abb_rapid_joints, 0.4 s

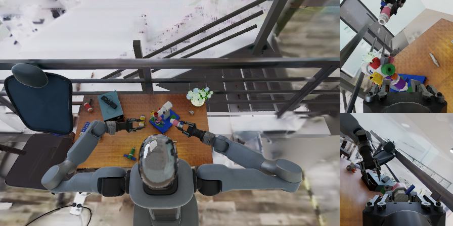R joints -25 -1 -41 130 26 23 4, 376 -90 256, 54 83 -14, 74 -39 55, 34. L joints 48 -22 -1 -102 -16 -32 43, 425 131 153, 25 -90 -36, -74 6 -67, 44. Camera -157 -35 1370, 48 -1 -88, -2 -100 0
T_ROB_R: MoveAbsJ [-25.2,-0.5,-40.7,129.8,26.1,23.4,4.0], vmax, fine, tool0;
T_ROB_R: g_MoveTo 33.9;
T_ROB_L: MoveAbsJ [47.8,-22.4,-1.4,-101.9,-16.4,-31.6,42.7], vmax, fine, tool0;
T_ROB_L: g_MoveTo 44.3;

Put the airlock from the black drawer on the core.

T_ROB_R: MoveAbsJ [-27.1,1.3,-42.3,131.2,5.4,16.1,14.5], vmax, fine, tool0;
T_ROB_R: g_MoveTo 0.0;
T_ROB_L: MoveAbsJ [49.2,-23.5,-3.6,-101.9,-16.3,-31.3,44.1], vmax, fine, tool0;
T_ROB_L: g_MoveTo 45.7;
